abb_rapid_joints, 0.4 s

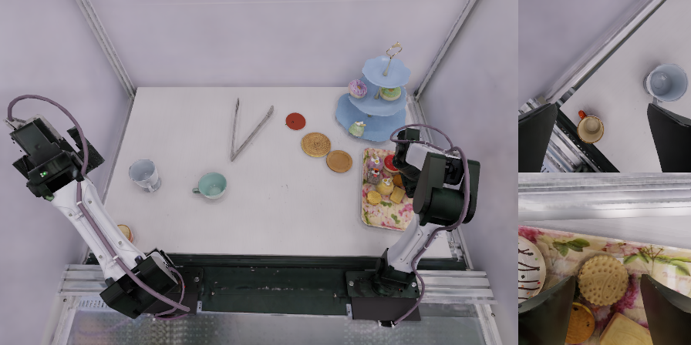R joints -13 105 60 -34 43 72, 305 -468 25, -2 -70 -72, -100 0 3, 60. L joints 42 61 78 -56 -4 -3, 198 497 302, 53 57 -63, 73 -69 -1, 86. Camera -178 14 941, 50 3 -86, 3 -100 -2
T_ROB_R: MoveAbsJ [-12.8,104.7,59.5,-34.0,43.4,72.4], vmax, fine, tool0;
T_ROB_R: g_MoveTo 60.3;
T_ROB_L: MoveAbsJ [41.6,61.2,78.2,-56.2,-3.6,-2.6], vmax, fine, tool0;
T_ROB_L: g_MoveTo 86.0;

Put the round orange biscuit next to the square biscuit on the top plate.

T_ROB_R: MoveAbsJ [-12.5,106.0,57.9,-30.4,43.9,72.9], vmax, fine, tool0;
T_ROB_R: g_MoveTo 59.8;
T_ROB_L: g_MoveTo 86.2;
